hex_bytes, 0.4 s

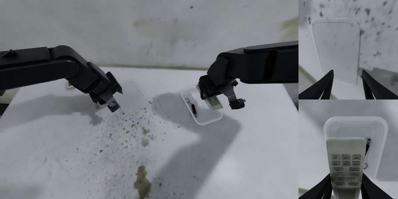R 224 422 265, 1 100 0, -95 1 -32, 43. L -130 447 278, 29 94 19, -78 35 -52, 48. Base. Camera 500, 1 86 50, 100 -1 0

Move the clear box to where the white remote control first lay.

82082084B7E88037F8FFF7F68077FF800800800801800800800
